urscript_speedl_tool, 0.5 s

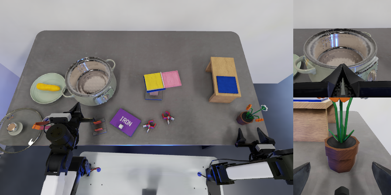R 506 810 191, -1 17 99, 100 1 1, 88. L -288 654 261, -1 27 96, 100 0 1, 0. Camera 855, 0 91 41, 100 0 0

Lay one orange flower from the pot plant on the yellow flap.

speedl(in_tool([0.000, -0.001, 0.080, 0.01, 0.00, 0.00]), a=5) # right
rq_move(0) # right
speedl(in_tool([0.001, 0.000, 0.000, -0.01, 0.00, 0.00]), a=5) # left
rq_move(255) # left
